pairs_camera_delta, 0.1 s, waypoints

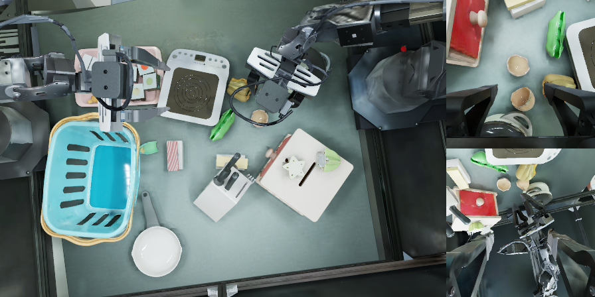R -107 -108 554, 81 -5 58, 3 -99 -13, 63. L 105 -114 698, -20 42 89, -89 -46 2, 62. Camera 774, 0 -7 -100

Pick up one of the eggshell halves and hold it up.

R: position x=-27 y=+22 z=-70 rotation rx=-2.9 ry=+3.0 rz=-1.5 | L: position x=-9 y=+10 z=+10 rotation rx=+0.3 ry=-0.5 rz=-19.7
